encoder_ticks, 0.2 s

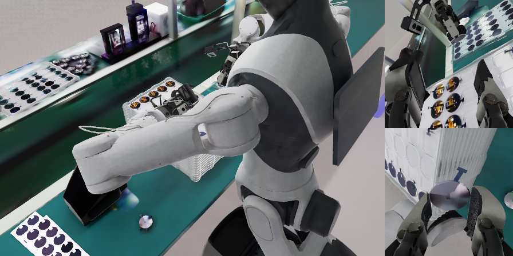R joints -24 -13 19 -110 31 6 59, 345 -198 213, 4 68 -73, 23 -72 -66, 42. L joints 14 -36 16 -105 74 0 43, 313 3 279, 0 -100 1, -77 -1 -64, 54. Camera -237 624 937, 47 -52 -71, -74 -67 0
1774,1905,2261,794,2398,2114,2714,42,2205,1641,2235,851,2887,2050,2535,54

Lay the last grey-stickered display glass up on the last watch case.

1800,1863,2252,805,2320,2200,2749,30,2205,1641,2235,852,2888,2049,2534,55
